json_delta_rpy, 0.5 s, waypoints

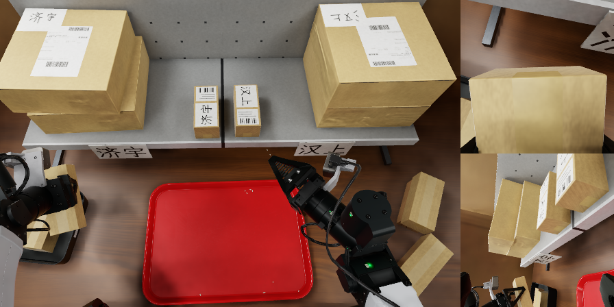R 291 -101 247, 74 66 -14, 9 -30 -95, 92. L 282 379 159, 59 10 -80, 24 -97 5, 62. Camera 51 0 784, 46 -1 -89, 1 -100 1

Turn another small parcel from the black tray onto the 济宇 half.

{"right": {"position": {"x": -42.0, "y": -6.3, "z": 0.0}, "rotation": {"roll": 18.2, "pitch": 5.5, "yaw": 21.2}, "grip": 1.00}, "left": {"position": {"x": 1.3, "y": -170.0, "z": 50.0}, "rotation": {"roll": -36.6, "pitch": -20.5, "yaw": 11.9}, "grip": 0.23}}
